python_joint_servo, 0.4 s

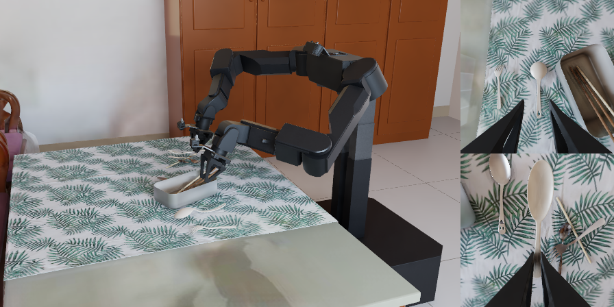R joints -82 39 107 -99 -108 -52 40, 487 -209 82, 28 1 -96, 9 -100 1, 11. L joints 56 -29 -63 87 48 51 -74, 573 183 127, 50 5 -87, 3 -100 -4, 40. Camera 1042 1681 782, -33 -88 -34, -94 35 0
right.servo_j([-1.439, 0.682, 1.870, -1.725, -1.878, -0.907, 0.697])
right.gripper.move(0.011)
left.servo_j([0.986, -0.500, -1.096, 1.522, 0.843, 0.883, -1.289])
left.gripper.move(0.040)

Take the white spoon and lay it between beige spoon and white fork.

right.servo_j([-1.438, 0.690, 1.858, -1.728, -1.889, -0.900, 0.700])
right.gripper.move(0.000)
left.servo_j([0.977, -0.501, -1.088, 1.529, 0.848, 0.886, -1.283])
left.gripper.move(0.041)
